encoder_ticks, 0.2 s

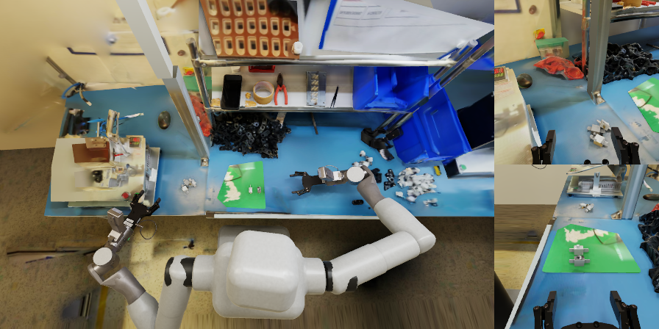R joints 81 68 -116 -87 66 -28 63, 353 -164 97, -8 94 -34, 100 9 0, 69. L joints 51 16 -70 -123 -39 21 -67, 258 432 199, 88 -38 -27, -39 -92 2, 70. Camera 72 30 1203, 32 1 -95, 3 -100 -1
2974,2819,734,1061,2794,1725,2762,69,2623,2226,1256,650,1608,2287,1288,70

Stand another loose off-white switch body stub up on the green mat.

2988,2825,721,1064,2798,1720,2766,70,2623,2226,1256,650,1608,2287,1288,70
